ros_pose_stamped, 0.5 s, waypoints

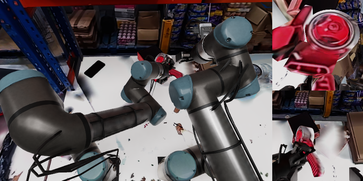R 375 -238 428, 50 0 -86, 2 -100 1, 87. L 461 -197 255, 50 -57 -65, 56 -36 75, 39. Camera -103 -7 950, 54 0 -84, -2 -100 -1
right_pose: {position: {x: 0.3745, y: -0.2377, z: 0.4277}, orientation: {x: 0.966, y: 0.010, z: 0.260, w: 0.000}}
right_gripper: {position: 0.0873}
left_pose: {position: {x: 0.4610, y: -0.1969, z: 0.2551}, orientation: {x: 0.816, y: 0.398, z: 0.110, w: 0.404}}
left_gripper: {position: 0.0389}

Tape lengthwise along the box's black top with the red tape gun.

left_pose: {position: {x: 0.6382, y: -0.1858, z: 0.2771}, orientation: {x: 0.703, y: 0.370, z: 0.232, w: 0.561}}
left_gripper: {position: 0.0000}
